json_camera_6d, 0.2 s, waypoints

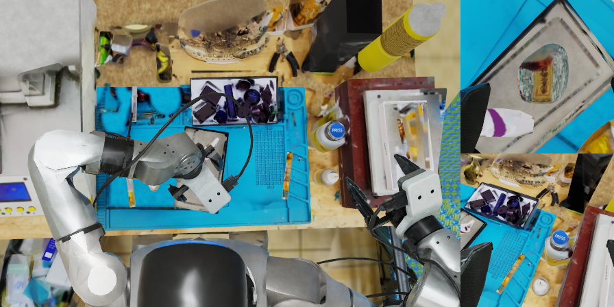R 228 28 651, -38 -70 60, 91 -39 13, 82. L -60 59 838, 13 35 93, -77 62 -13, 82. Camera 901, 8 -7 -99
{"right": {"position": [0.228, 0.028, 0.651], "rotation": [-0.142, -0.596, -0.791, 0.914, -0.386, 0.127], "gripper": 0.082}, "left": {"position": [-0.060, 0.059, 0.838], "rotation": [0.621, 0.703, -0.347, -0.774, 0.621, -0.126], "gripper": 0.082}}

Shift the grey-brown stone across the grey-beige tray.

{"right": {"position": [0.228, 0.028, 0.651], "rotation": [-0.142, -0.595, -0.791, 0.914, -0.386, 0.127], "gripper": 0.082}, "left": {"position": [-0.060, 0.059, 0.857], "rotation": [0.612, 0.713, -0.344, -0.780, 0.616, -0.110], "gripper": 0.056}}
